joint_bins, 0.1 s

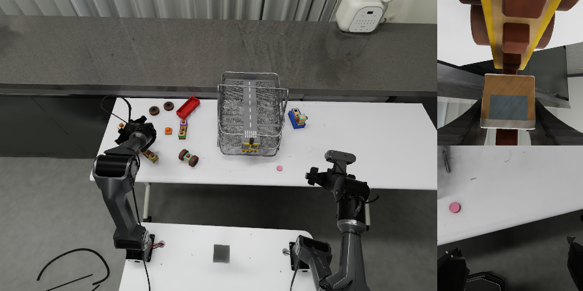R joints -13 50 -44 1 55 -1, 214 -340 202, 54 -12 -83, -20 -98 1, 87. L joints -1 111 -66 77 45 65, 442 432 120, 46 69 -56, -84 54 -2, 31. Camera -130 -2 938, 52 3 -85, 5 -100 -1

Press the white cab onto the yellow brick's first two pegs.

128 128 128 128 128 128 225 128 128 128 129 127 127 44
